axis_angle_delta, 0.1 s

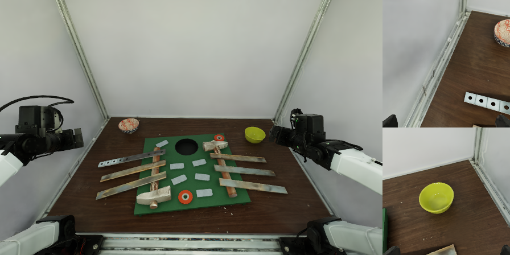R 349 -377 215, 87 -12 -48, -20 -97 -11, 88. L 267 469 242, 71 34 -62, 38 -92 -8, 88. Camera -167 7 665, 77 0 -63, 1 -100 1

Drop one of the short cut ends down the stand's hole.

left position: -0.1 -1.1 -0.4; rotation: 0.20 0.57 -0.80 2.6; gripper: 6.2
